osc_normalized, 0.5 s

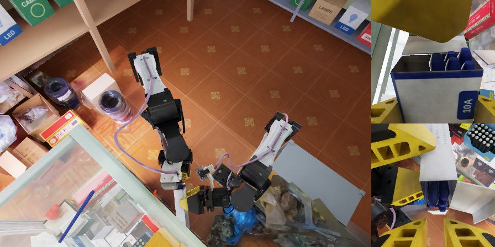R 171 66 284, 32 51 -80, 67 -72 -19, 15. L 209 121 265, 69 -70 -19, -37 -11 -92, 58. Camera 255 164 983, -30 -27 -91, -66 75 0

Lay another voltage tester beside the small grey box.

[-0.004, -0.004, 0.000, 0.000, 0.000, 0.000, 0.71, 0.000, 0.000, 0.000, 0.000, 0.000, 0.000, -0.16]
